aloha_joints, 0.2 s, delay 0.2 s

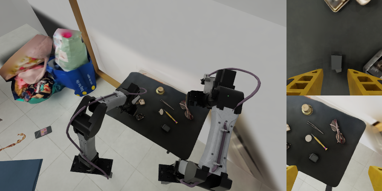R joints -13 77 98 -83 -6 -11, 275 -275 323, 48 0 -88, -1 -100 -1, 94. L joints -26 109 68 -40 0 -3, 333 71 31, 15 -6 -99, -39 -92 0, 31. Camera -100 -32 930, 53 3 -85, 9 -100 2
[-0.447, 1.903, 1.184, -0.696, 0.002, -0.045, 0.33, -0.228, 1.337, 1.708, -1.455, -0.105, -0.190, 1.00]

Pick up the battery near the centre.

[-0.458, 1.931, 1.160, -0.646, 0.002, -0.046, 0.33, -0.228, 1.337, 1.708, -1.455, -0.105, -0.190, 1.00]
